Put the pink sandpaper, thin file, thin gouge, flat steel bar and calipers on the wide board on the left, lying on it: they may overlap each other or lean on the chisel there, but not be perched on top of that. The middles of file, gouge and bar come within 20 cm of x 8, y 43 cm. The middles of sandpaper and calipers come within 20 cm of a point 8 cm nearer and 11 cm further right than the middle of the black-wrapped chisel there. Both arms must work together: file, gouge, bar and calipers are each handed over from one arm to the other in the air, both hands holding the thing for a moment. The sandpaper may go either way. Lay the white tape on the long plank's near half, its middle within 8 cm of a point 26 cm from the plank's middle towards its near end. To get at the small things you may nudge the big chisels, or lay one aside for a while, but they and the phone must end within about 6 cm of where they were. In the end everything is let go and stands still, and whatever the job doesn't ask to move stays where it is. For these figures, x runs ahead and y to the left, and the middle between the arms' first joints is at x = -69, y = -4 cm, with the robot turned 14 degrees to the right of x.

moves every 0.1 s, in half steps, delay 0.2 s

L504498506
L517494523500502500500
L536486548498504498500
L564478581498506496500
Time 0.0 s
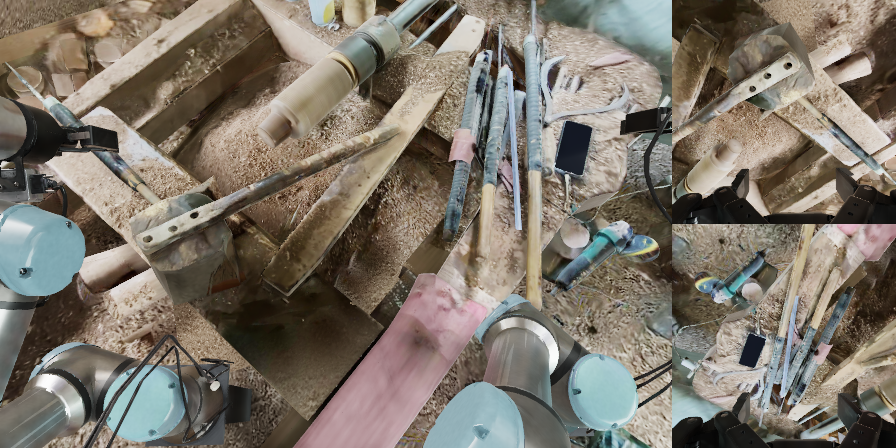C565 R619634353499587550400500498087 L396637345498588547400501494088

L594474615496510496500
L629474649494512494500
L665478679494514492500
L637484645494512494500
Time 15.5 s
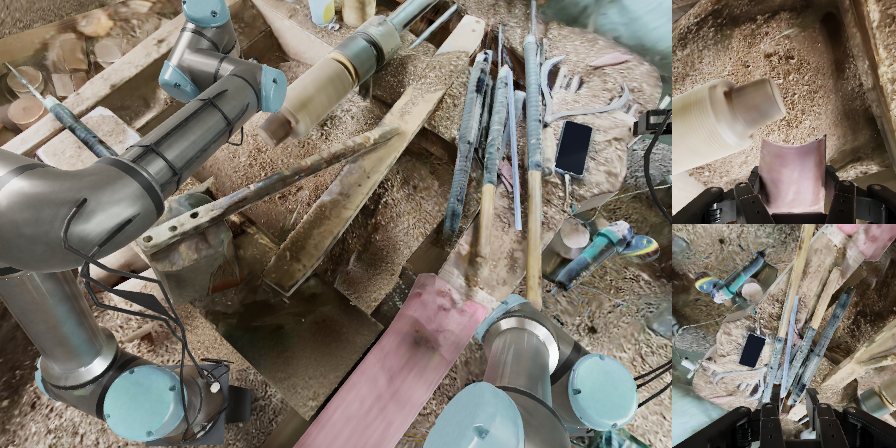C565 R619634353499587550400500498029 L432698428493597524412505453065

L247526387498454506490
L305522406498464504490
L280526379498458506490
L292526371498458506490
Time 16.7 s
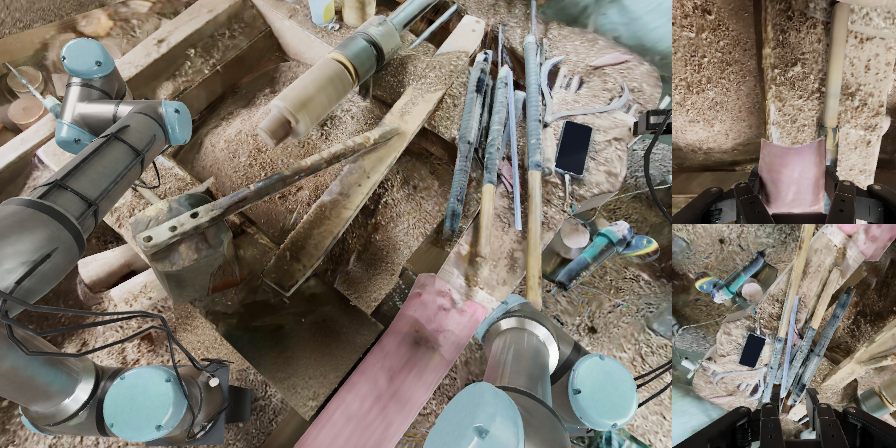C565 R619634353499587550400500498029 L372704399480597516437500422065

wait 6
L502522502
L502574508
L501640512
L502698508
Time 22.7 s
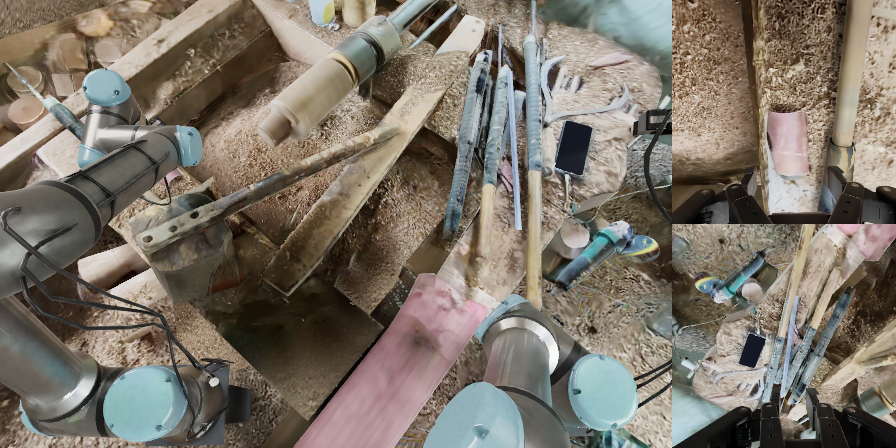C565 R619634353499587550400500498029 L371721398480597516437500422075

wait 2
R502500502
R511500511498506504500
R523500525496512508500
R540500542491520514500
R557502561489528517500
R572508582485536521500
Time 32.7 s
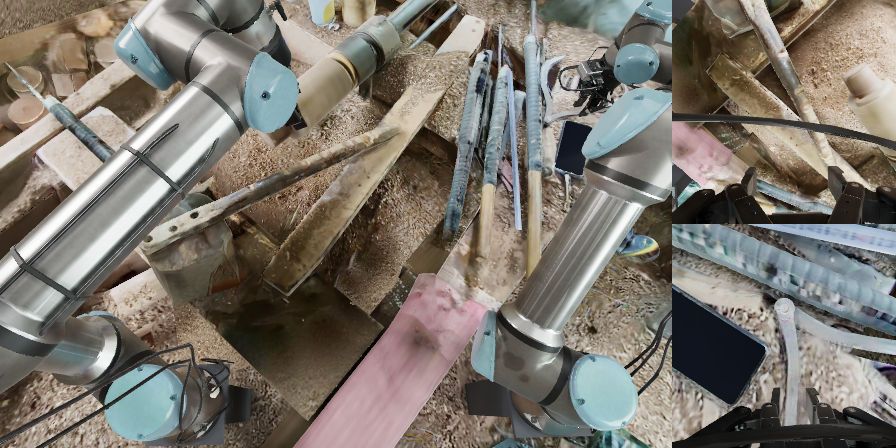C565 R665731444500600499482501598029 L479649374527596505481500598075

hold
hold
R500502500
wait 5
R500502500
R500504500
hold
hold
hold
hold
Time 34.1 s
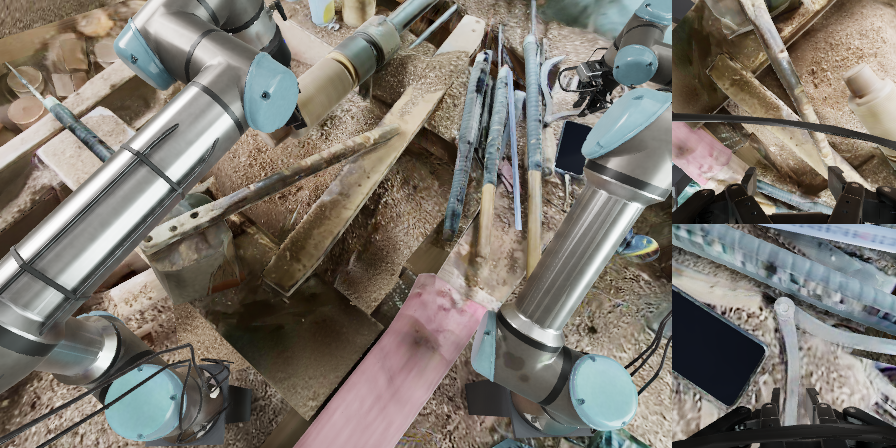C565 R665732444500600499482501598029 L479649374527596505481500598075

hold
hold
hold
R500502500
hold
hold
hold
hold
hold
hold
R500502500
hold
hold
hold
hold
hold
hold
R500502500
hold
hold
hold
hold
hold
hold
R500502500
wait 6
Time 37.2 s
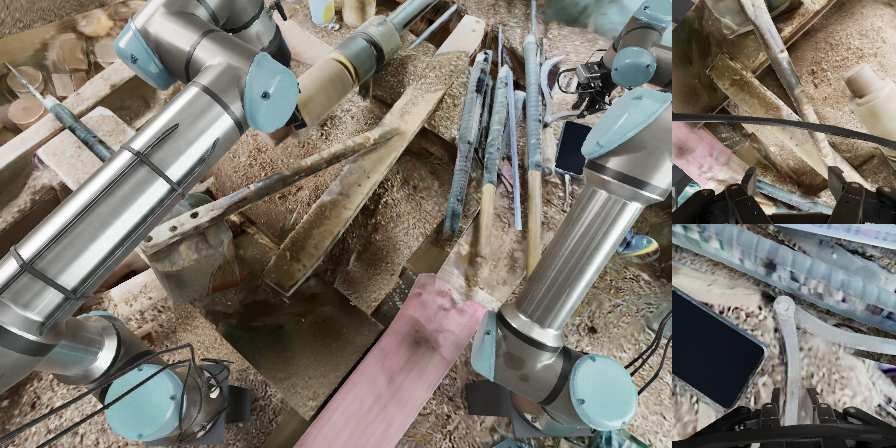C565 R665733444500600499482500598029 L479649374527596505481500598075

R500502500
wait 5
R500504498
hold
hold
hold
R500500500
hold
R500498500
R500488500
R500488500
R500488500
R500488502
R500490502
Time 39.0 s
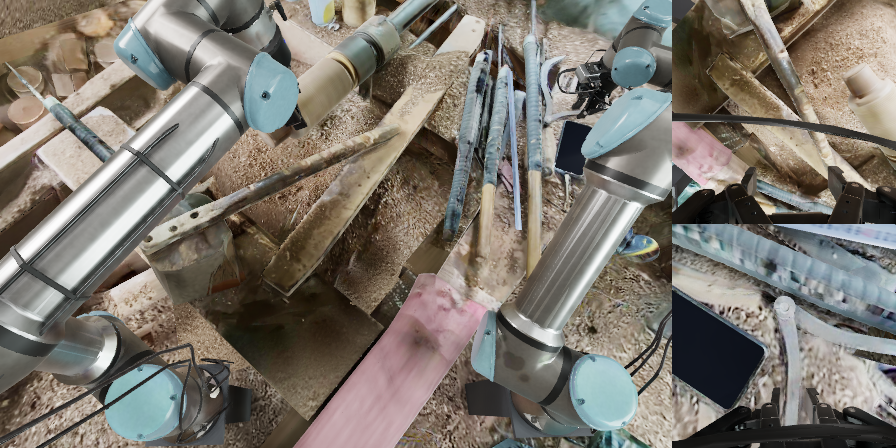C565 R665733444499600499482501598029 L479649374527596505481500598075

R502490502
R502492502
R502492502
R502492502 L500500500500500500469
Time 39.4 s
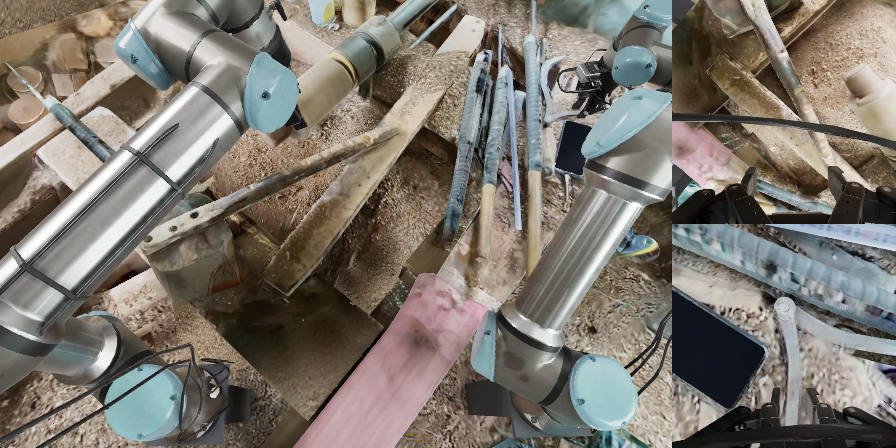C565 R665733444499600499482501598029 L479649374527596505481500598075

R502490502 L500500500500500500469
R502492502 L500500500500500500469
R502492502
R502494502 L500500500500500500484
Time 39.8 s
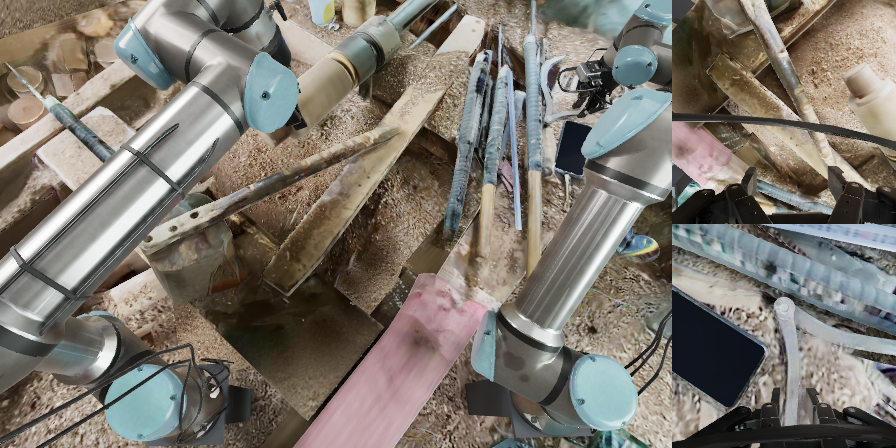C565 R665732444499600499482501598029 L479649374527596505481500598068

R502496500
R502496500502500500470
R502496500502500500470
R502496500502500500470
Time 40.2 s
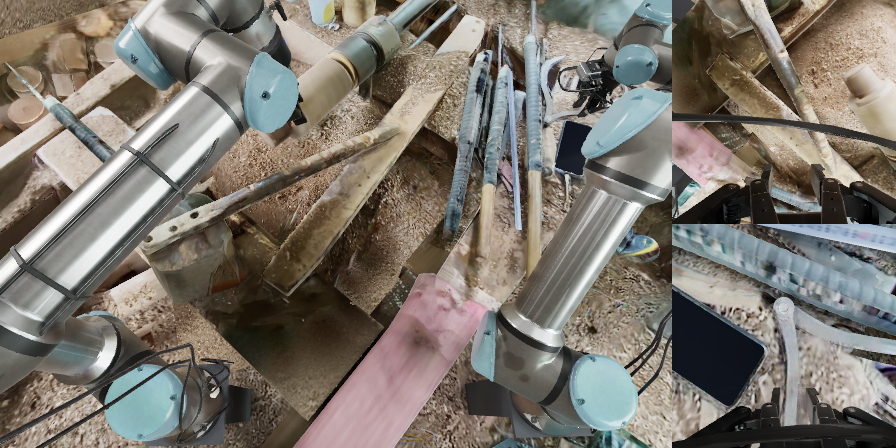C565 R665732444499600499482501598029 L479649374527596505481500598044

hold
R500498500500500500484
hold
hold
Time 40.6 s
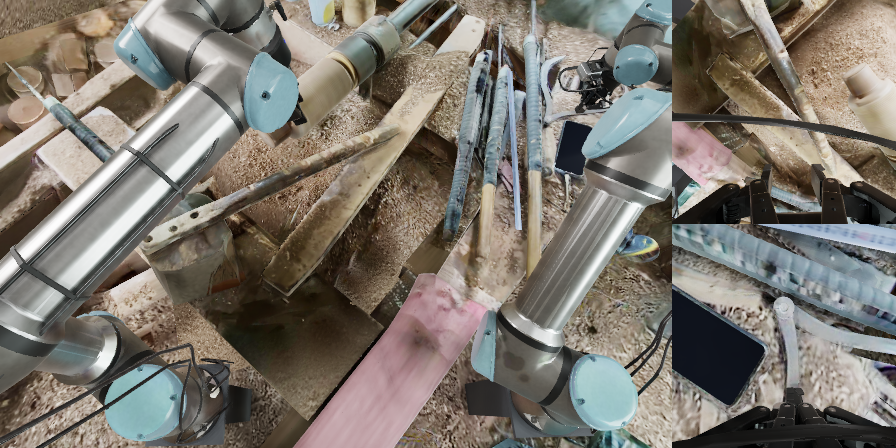C565 R665732444499600500482500598001 L479649374527596505481500598044

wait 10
R500498500
R500490498
R498484498
R498484498
R500484500
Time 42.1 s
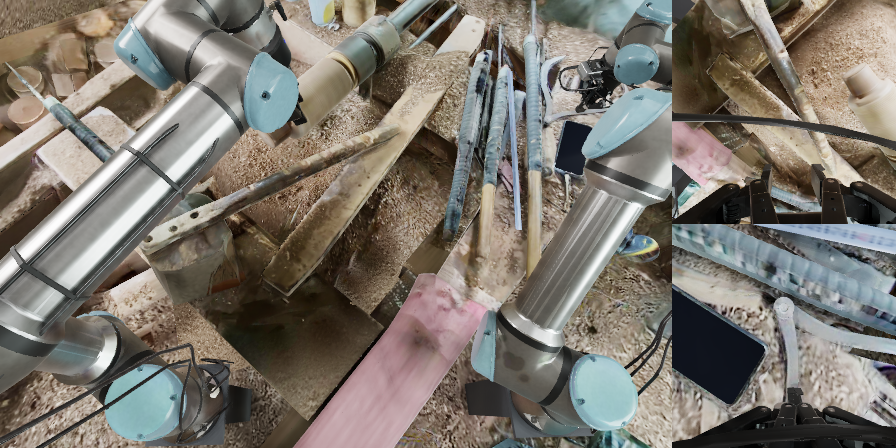C565 R665731444499600499482500598000 L479649374527596505481500598044

R500488500
R500492500
R500494500
R500494500
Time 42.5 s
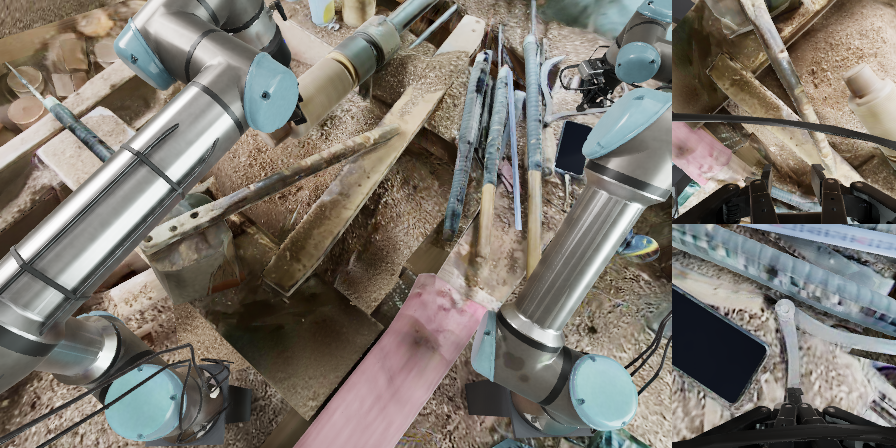C565 R665730444499600499482501598000 L479649374527596505481500598044

R500494500
R500496500
hold
hold
hold
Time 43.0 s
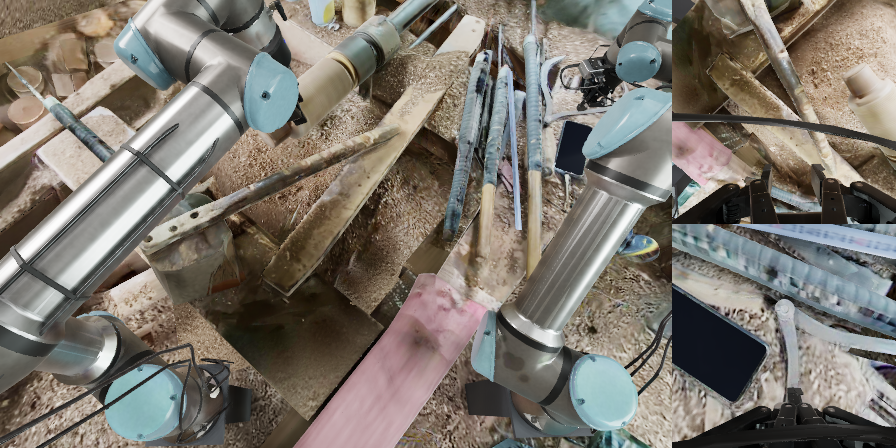C565 R665730444499600499482500598000 L479649374527596505481500598044

hold
R500500500500500500530
R500500500500500500530
R500500500500500500530
R500500500500500500530
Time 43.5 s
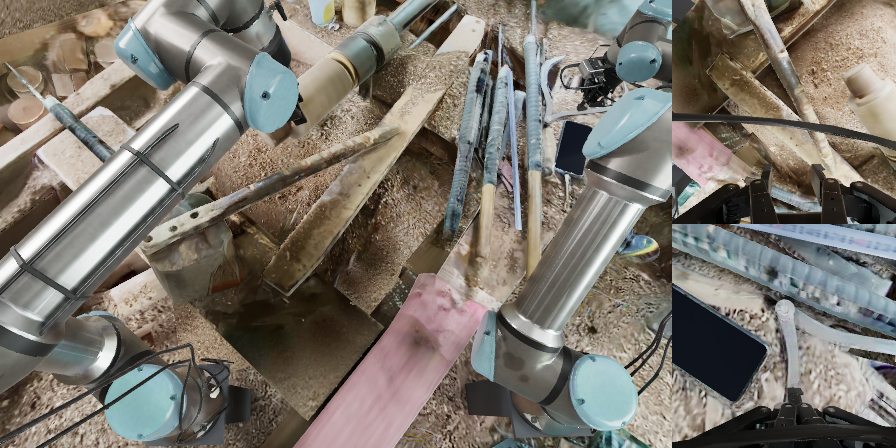C565 R665729444499600499482500598000 L479649374527596505481500598044

R500500500500500500516
hold
hold
hold
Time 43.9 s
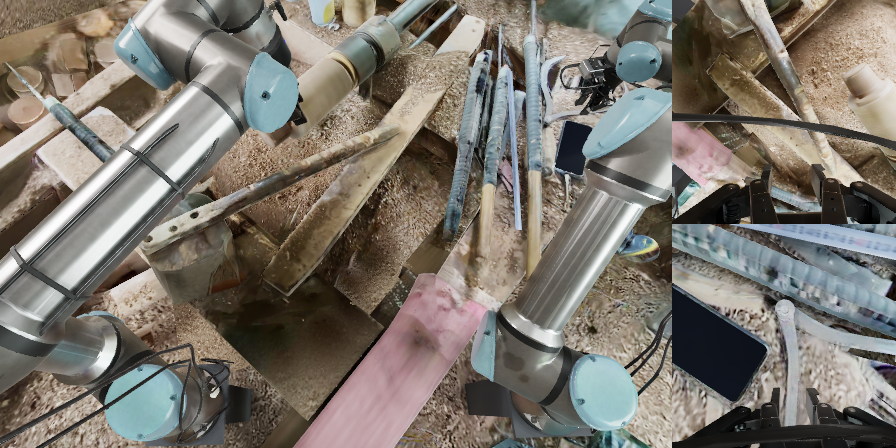C565 R665729444499600499482500598030 L479649374527596505481500598044

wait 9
R500504500
R500506500
R500508500
R500510500
R500512500
R500512500
R500512500
R500514500
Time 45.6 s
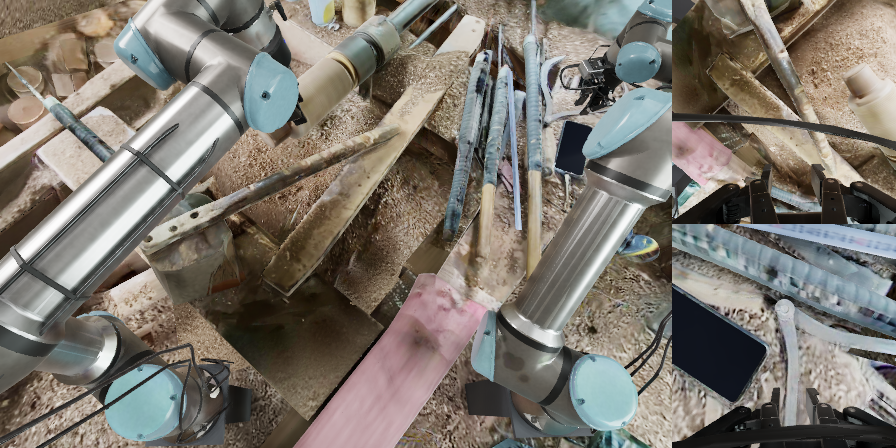C565 R665730444500600500482500598030 L479649374527596505481500598044

R500514500
R500514500
R500512500
R500512500
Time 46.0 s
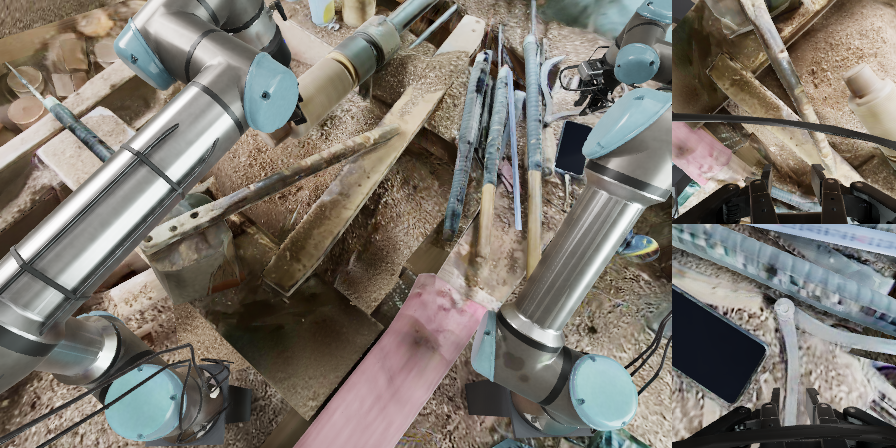C565 R665731444500600500482500598030 L479649374527596505481500598044

R500510500
R500510500
R500510500
R500508500
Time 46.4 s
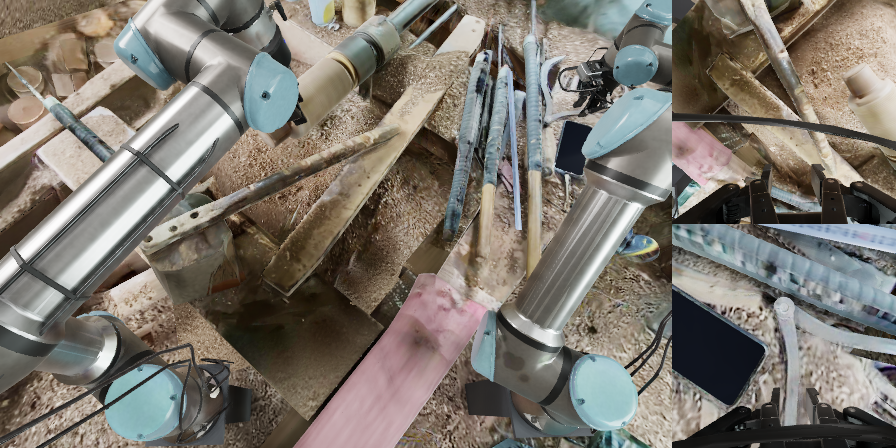C565 R665732444500600500482500598030 L479649374527596505481500598044

R500508498
R500506498
R500504498
hold
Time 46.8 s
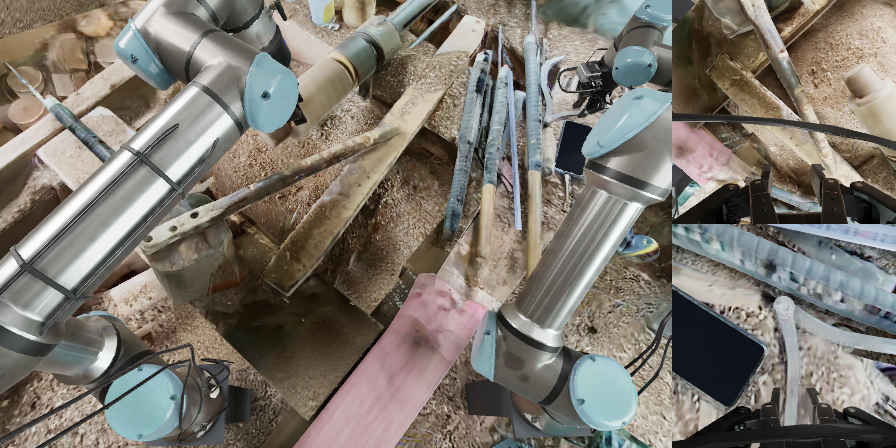C565 R665733444500600500482500598030 L479649374527596505481500598044

hold
hold
R500502500
R500504500
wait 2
R500502500500500500470
R500500500500500500470
R500500500500500500470
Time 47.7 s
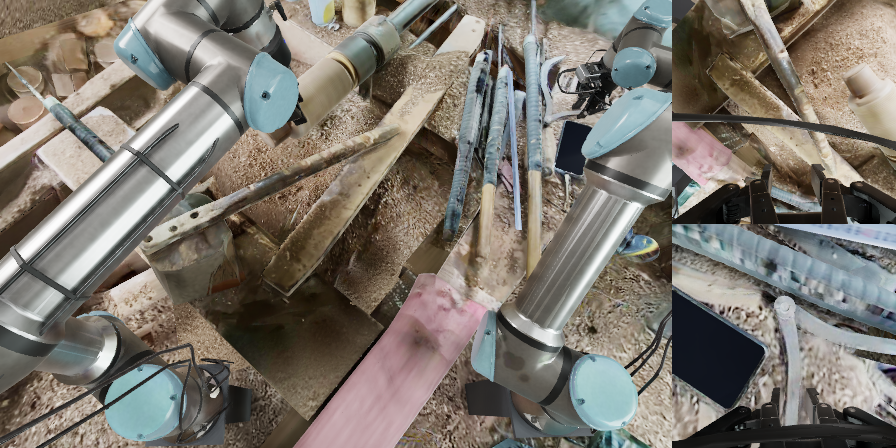C565 R665733444499600499482500598030 L479649374527596505481500598044

hold
R500494498500500500483
R500494498500500500483
R500494498500500500483
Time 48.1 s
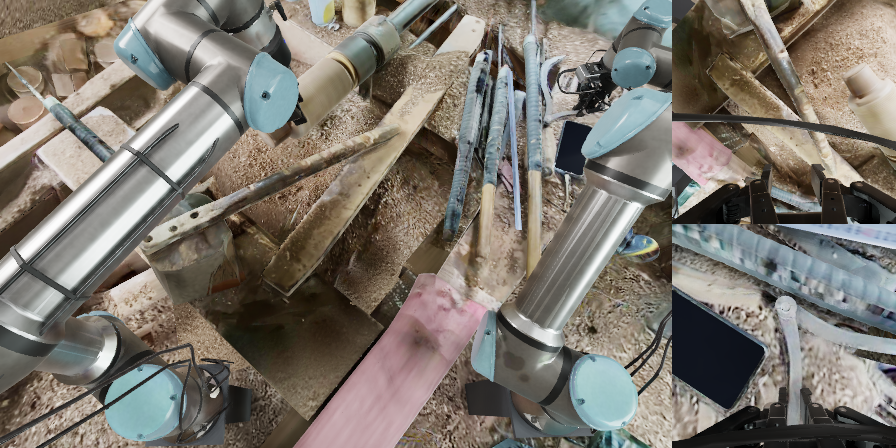C565 R665733444500600499482500598017 L479649374527596505481500598044

R500494498
R500494500
R500494500
R500494500
R500494500
R500494500
R500494502
R500494502
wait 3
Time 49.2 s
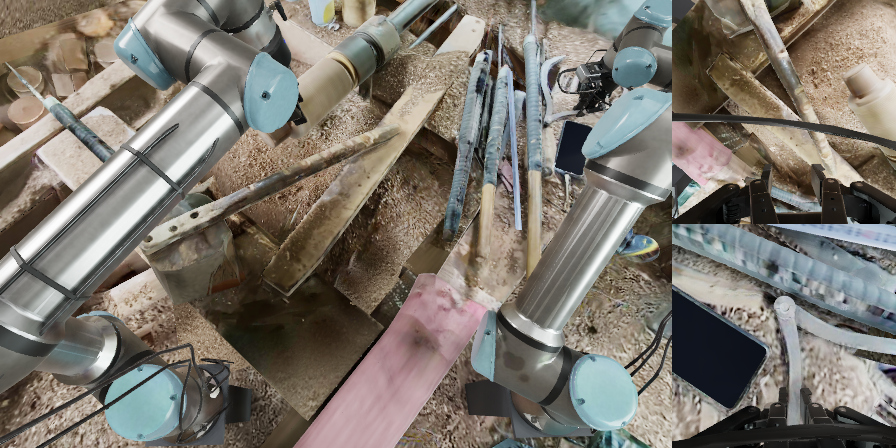C565 R665733443499600499482501598016 L479649374527596505481500598044

hold
R500496502
R500490502
R500480500
R500472500
R500476500
R500482500
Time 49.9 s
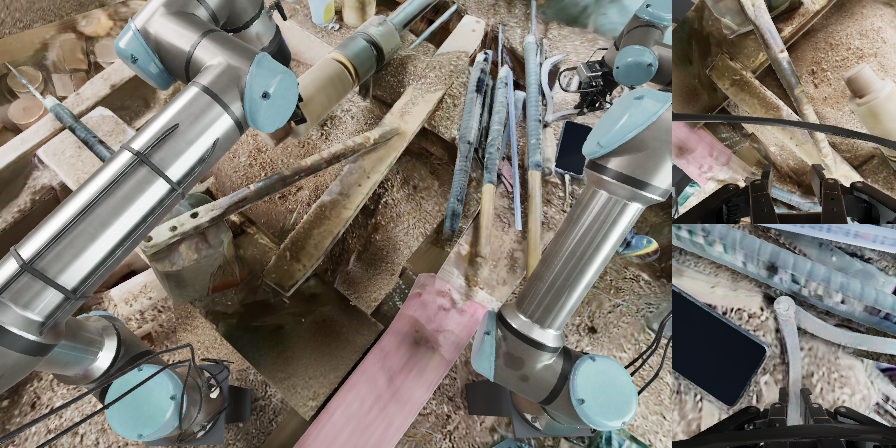C565 R665732443499600499482500598016 L479649374527596505481500598044

R500490500
R500496500
hold
hold
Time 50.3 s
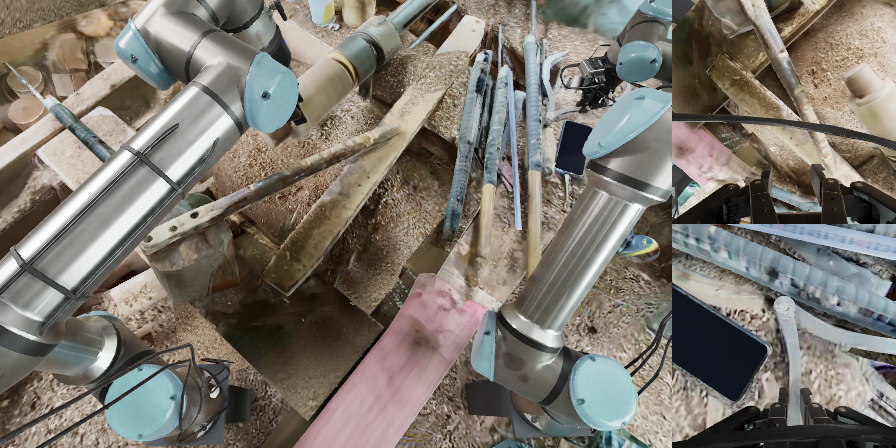C565 R665729443499600499482500598016 L479649374527596505481500598044

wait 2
R498496500502500502490
R492482498507500512490
R486460495515498527490
R478434495524498541490
R472408495531496552490
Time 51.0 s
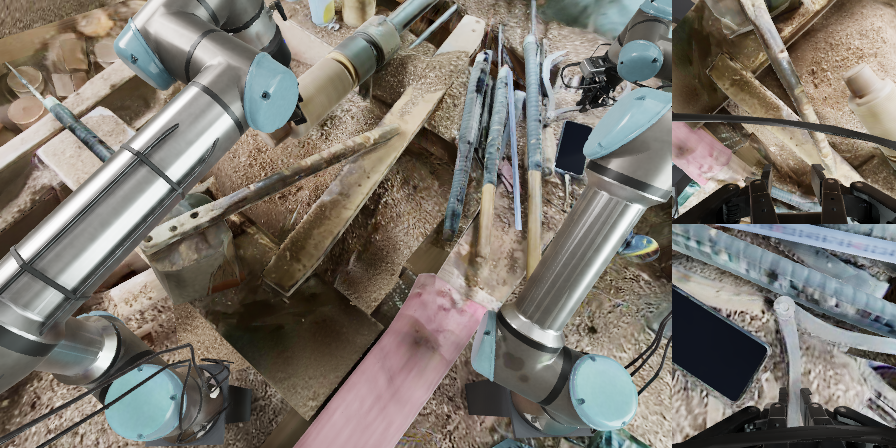C565 R665729444499600500482500598016 L479649374527596505481500598044

R470384494539496558490
R472372497541496558490
R476374497539498552490
R484396499534498542490
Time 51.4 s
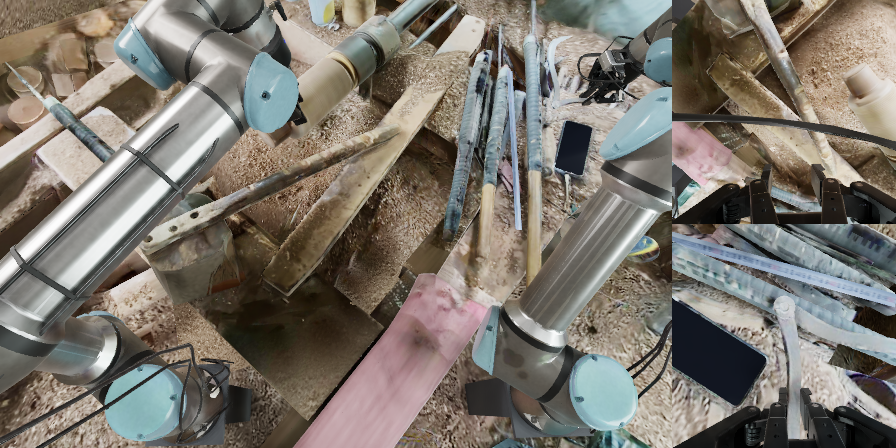C565 R662718443479597512483484597016 L479649374527596505481500598044

R490428499523500527490
R494456500515500517490
R498476498508500508490
R498490498
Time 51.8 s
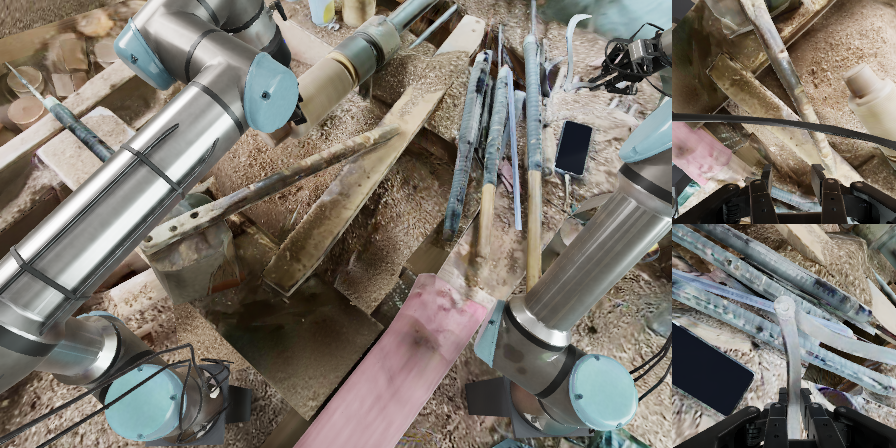C565 R659706443462589525486468594016 L479649374527596505481500598044

R500496498
hold
hold
hold
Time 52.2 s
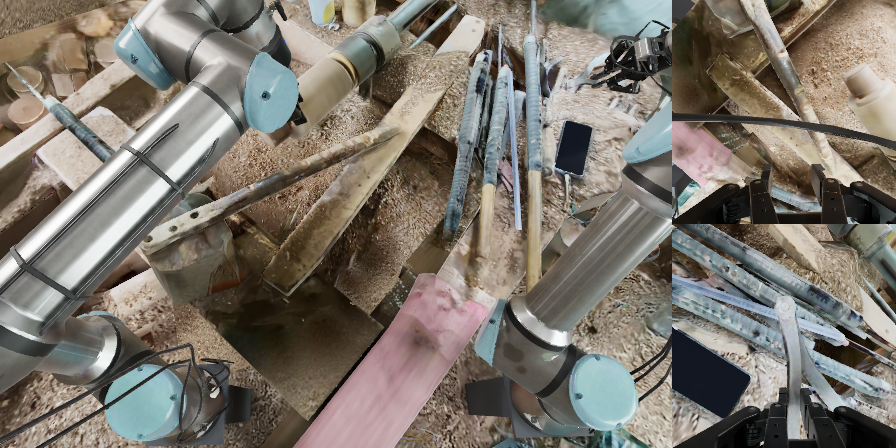C565 R659703443459587527487465593016 L479649374527596505481500598044

R494500500500498500490
R482498501502492498490
R460494504502482494490
R432490507505470490490
R402484507507458486490
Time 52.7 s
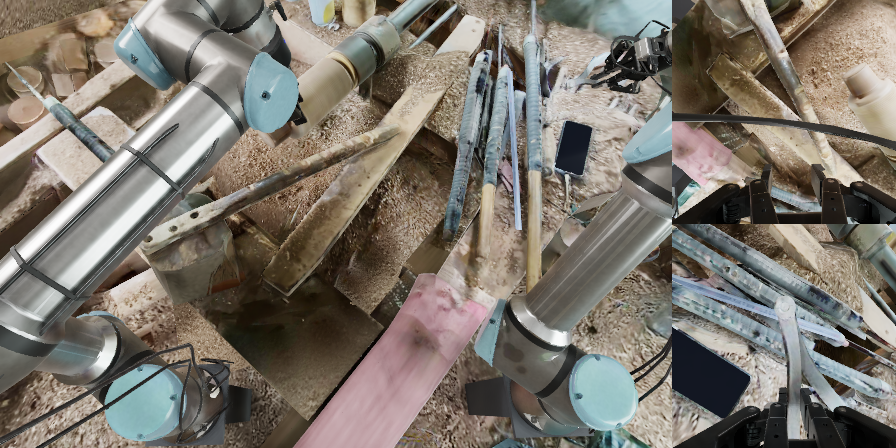C565 R659703443459587527486465593016 L479649374527596505481500598044

R373478508511444483490
R346472504513432479490
R320468501515420477490
R298466494517410475490
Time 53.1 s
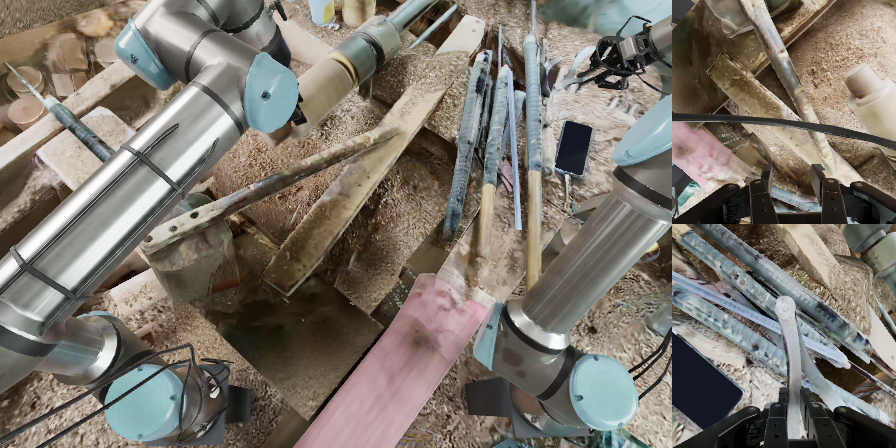C565 R650702444459588524473464589016 L479649374527596505481500598044

R278462485519400473490
R263458474521392471490
R252456461523384471490
R244452449523376471490
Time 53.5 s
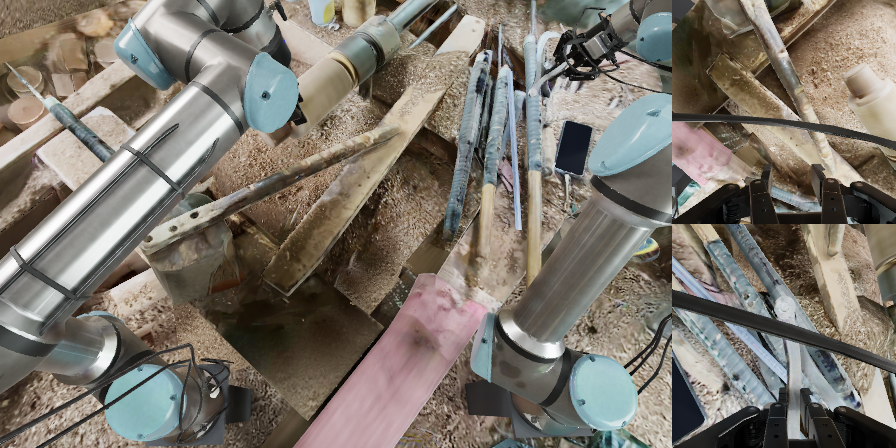C565 R625698444462591515438463569016 L479649374527596505481500598044

R302464456517404479490
R300462446517400479490
R295460434517394479490
R278454417519382477490
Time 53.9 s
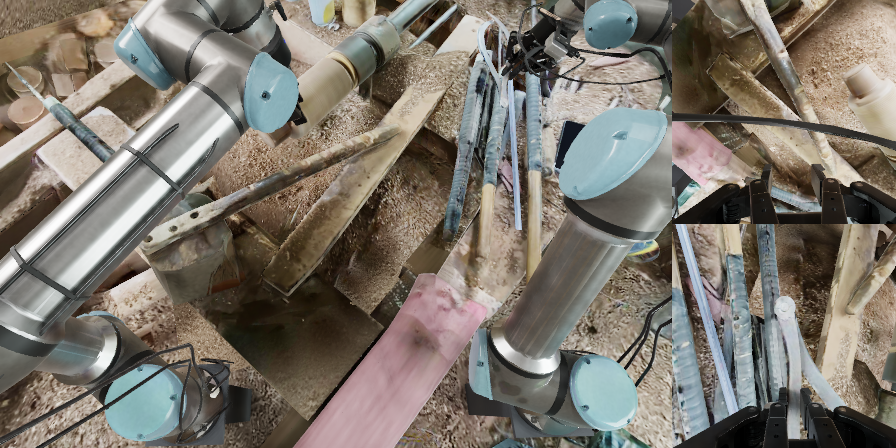C565 R597692439467594507410467529016 L479649374527596505481500598044

R265448400521370477490
R316460417517398483490
R318458407517394483490
R321458397517392483490
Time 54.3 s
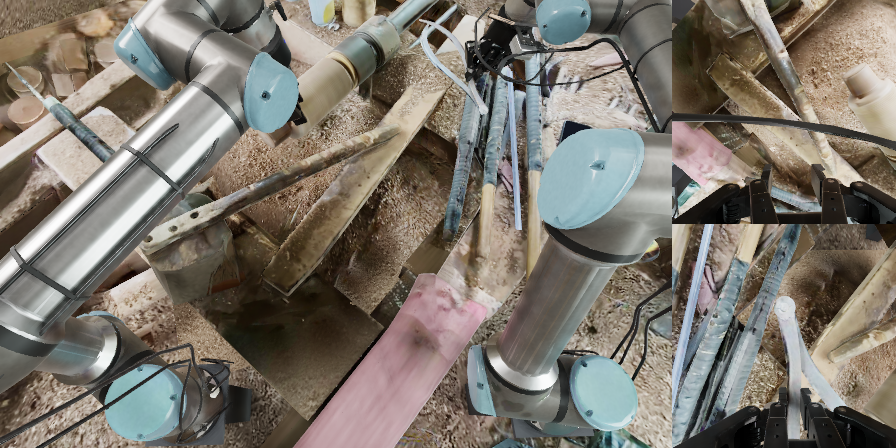C565 R571687430474597501405475482016 L479649374527596505481500598044

R312454382517382483490
R308450368517376481490
R313448360515374481490
R325448357515376483490
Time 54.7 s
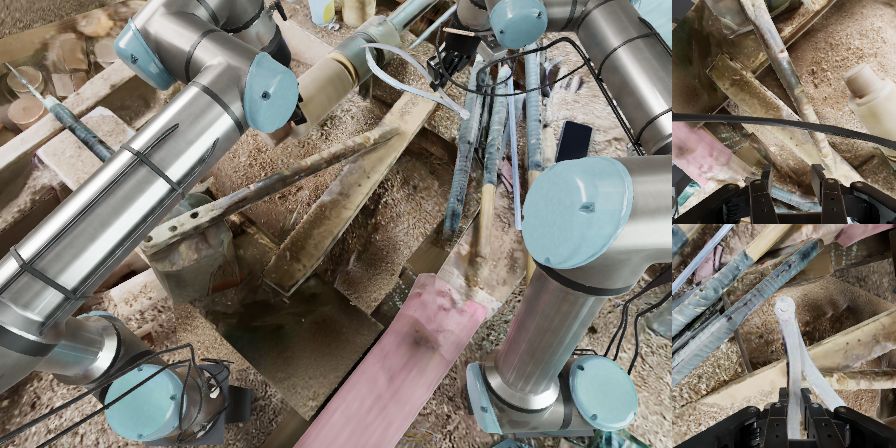C565 R552682420481598498418483446016 L479649374527596505481500598044

R341450358513382483490
R357454363513388485490
R374458369511398485490
R392462380509408486490
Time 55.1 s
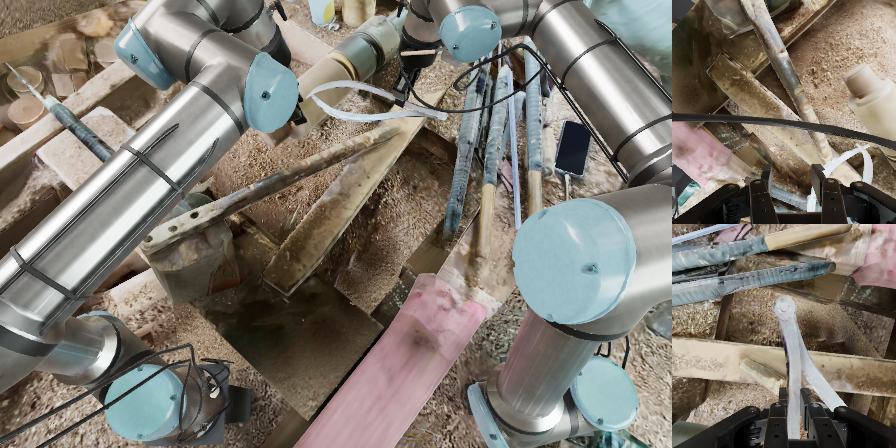C565 R528675402490599497460493409016 L479649374527596505481500598044

R409466393507420488490
R426472410506432490490
R444478427504446492490
R461484446504460494490
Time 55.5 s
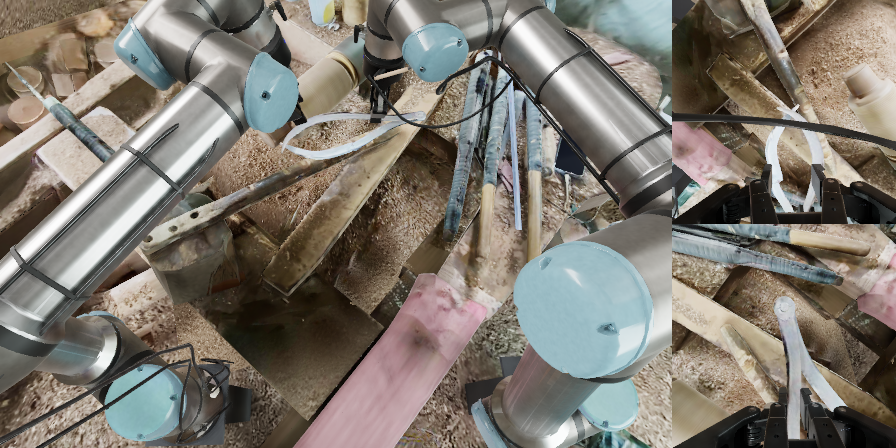C565 R515671389496600498495498400016 L479649374527596505481500598044

R476490465502474496490
R485496479500486498490
R493498490500492498490
R496500496
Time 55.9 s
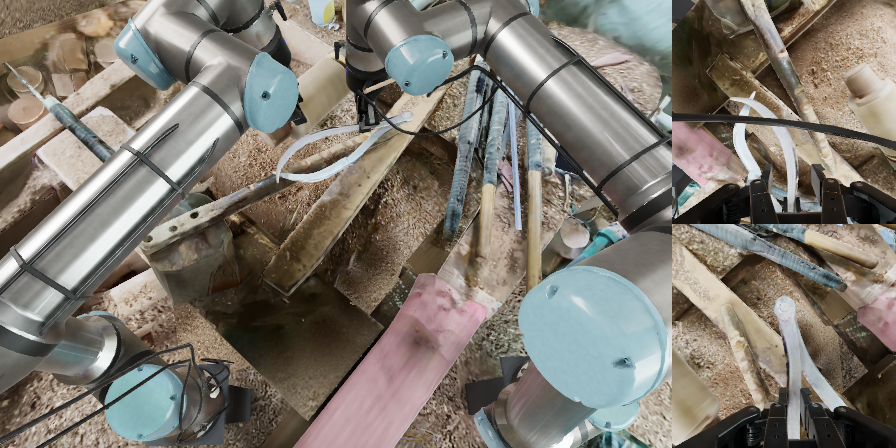C565 R508668380500600500517500401016 L479649374527596505481500598044

hold
hold
hold
hold
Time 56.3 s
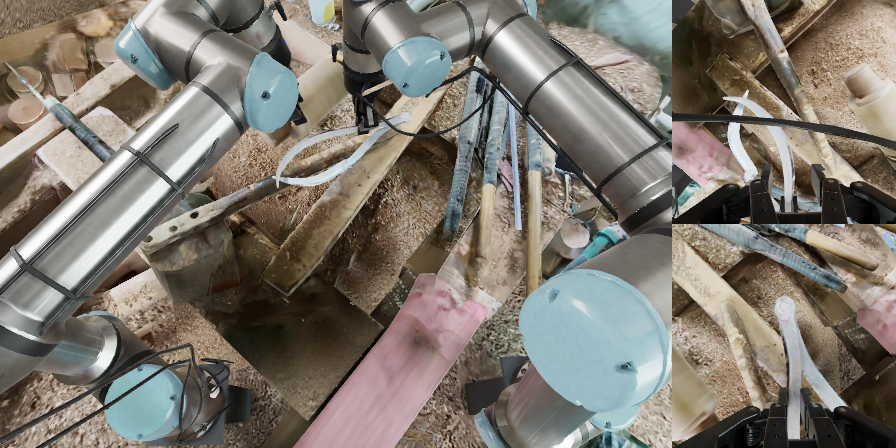C565 R508668379500600500519500402016 L479649374527596505481500598044

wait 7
L508514504500500498500
L526546509502500492500
L547586514503500488500
L563620515503500482500
L568634511503500480500
L558620507503500482500
L540586502503500488500
